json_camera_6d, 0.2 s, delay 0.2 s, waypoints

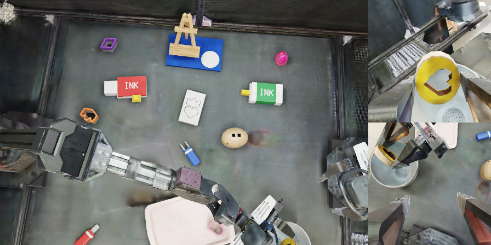R 297 145 743, -56 38 74, -33 -92 23, 56. L 232 287 824, 78 61 14, -62 79 5, 52. Camera 1015, 1 -25 -97
{"right": {"position": [0.297, 0.145, 0.743], "rotation": [-0.764, 0.117, -0.635, -0.329, -0.917, 0.226], "gripper": 0.056}, "left": {"position": [0.232, 0.287, 0.824], "rotation": [0.080, 0.121, -0.989, -0.617, 0.786, 0.046], "gripper": 0.052}}

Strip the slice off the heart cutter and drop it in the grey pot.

{"right": {"position": [0.297, 0.145, 0.744], "rotation": [-0.768, 0.113, -0.631, -0.324, -0.917, 0.230], "gripper": 0.057}, "left": {"position": [0.236, 0.284, 0.816], "rotation": [0.065, 0.119, -0.991, -0.609, 0.791, 0.055], "gripper": 0.011}}
